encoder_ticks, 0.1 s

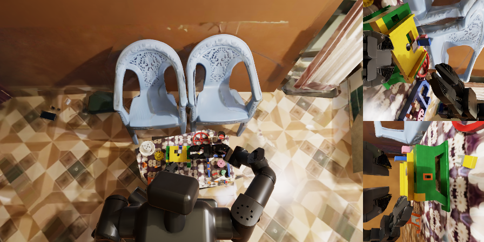R joints -66 -38 126 -64 119 39 -33, 393 -62 137, 1 89 -46, -100 1 0, 20. L joints 18 22 -29 -86 5 -15 -8, 327 37 75, 73 -59 -34, -63 -78 0, 0. Camera 35 -27 1405, 43 2 -90, 2 -100 -1
1295,1613,3486,1317,3402,2488,1671,20,2258,2302,1717,1066,2107,1877,1962,0

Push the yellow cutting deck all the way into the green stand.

1295,1613,3486,1317,3402,2488,1671,20,2249,2299,1720,1071,2110,1882,1959,0
